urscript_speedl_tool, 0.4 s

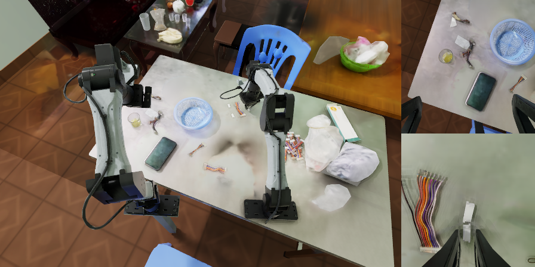R 242 864 674, 0 100 4, 91 -1 42, 19. L -222 566 466, 0 88 48, 100 2 -4, 98. Camera 884, 0 86 51, 100 0 0

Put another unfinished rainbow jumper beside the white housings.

speedl(in_tool([-0.107, -0.156, -0.066, 0.00, 0.02, -0.70]), a=5) # right
rq_move(181) # right
speedl(in_tool([0.000, 0.000, 0.000, 0.00, 0.00, 0.00]), a=5) # left
rq_move(0) # left
